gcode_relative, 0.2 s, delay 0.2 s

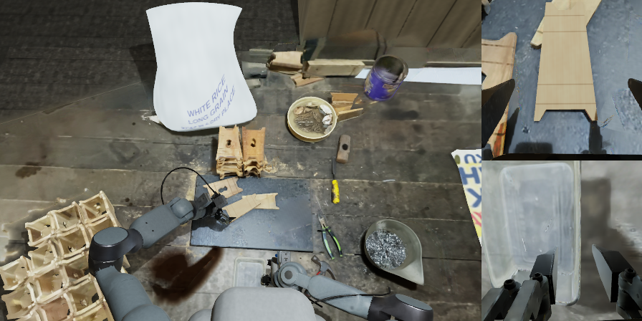R 228 -51 79, 4 24 -97, 1 -97 -24, 33. L 527 106 101, 30 -60 -74, -87 -48 4, 98. Camera 55 27 1548, 44 3 -90, 4 -100 -1

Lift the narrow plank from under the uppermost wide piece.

T1 G91 G1 X18.9 Y-0.3 Z19.5 A1.3 B-3.9 C6.8 S47.1
T2 G91 G1 X7.2 Y-12.3 Z-23.2 A-1.1 B-0.6 C0.2 S96.5
